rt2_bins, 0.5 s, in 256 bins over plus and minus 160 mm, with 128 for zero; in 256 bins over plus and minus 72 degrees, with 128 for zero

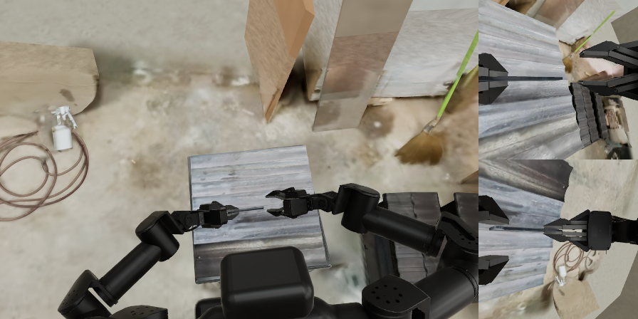R 372 -83 236, 23 75 -62, 94 0 35, 39. L 370 44 182, 21 -77 -61, -95 -1 -31, 5. Camera 59 34 1376, 39 -2 -92, -10 -100 -2

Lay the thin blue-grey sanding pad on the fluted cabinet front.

0 128 128 127 128 128 128 163 129 127 129 128 128 128 255
